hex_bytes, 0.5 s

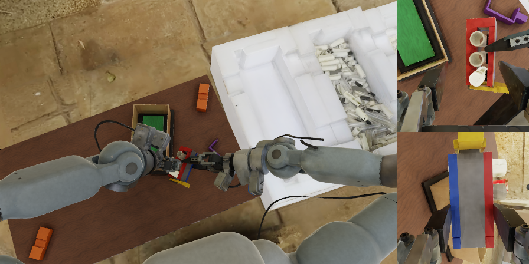R -28 1139 261, -88 47 9, -46 -88 14, 44. L -83 1077 258, 28 93 25, 92 -19 -35, 57. Camera 1447, 0 95 30, 100 0 0

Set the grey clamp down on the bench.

8EA71E848A7C781BCEFFF85A68B7B67F77FB7F86EF
